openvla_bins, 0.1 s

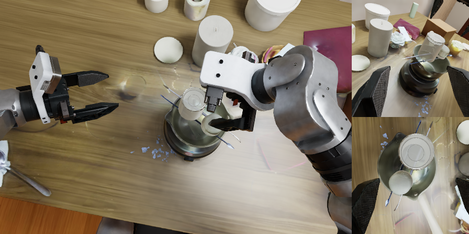R 71 -29 514, -47 11 87, 23 -94 24, 82. L -116 -45 515, 92 -22 33, 36 79 -50, 62. Camera 705, 6 -23 -97

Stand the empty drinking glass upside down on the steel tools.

done
